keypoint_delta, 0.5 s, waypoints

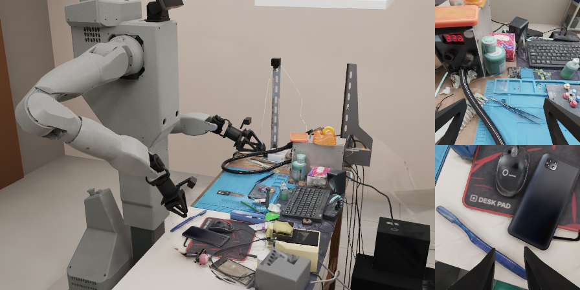R -119 821 1538, 52 85 -3, -7 1 -100, 33. L 177 748 2026, 86 39 -31, -34 -2 -94, 89. Camera 894, 0 34 94, 100 0 0

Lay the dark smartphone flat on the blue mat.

R516489520508499437451502448 L499502500
